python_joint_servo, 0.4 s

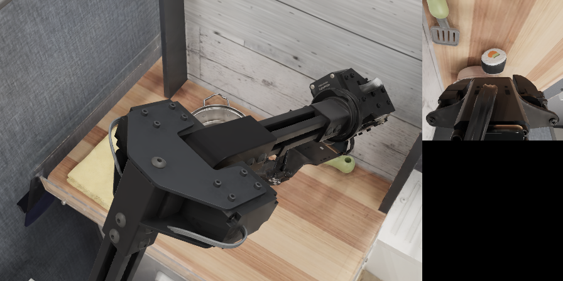R joints -14 28 1 30 80 49, 342 -2 59, -14 55 -83, -97 -26 -1, 51. Camera 0 -150 615, 47 32 -82, 56 -83 0
arm.servo_j([-0.253, 0.494, 0.026, 0.518, 1.392, 0.849])
arm.gripper.move(0.051)

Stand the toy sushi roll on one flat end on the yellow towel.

arm.servo_j([-0.259, 0.561, 0.056, 0.528, 1.310, 0.797])
arm.gripper.move(0.052)
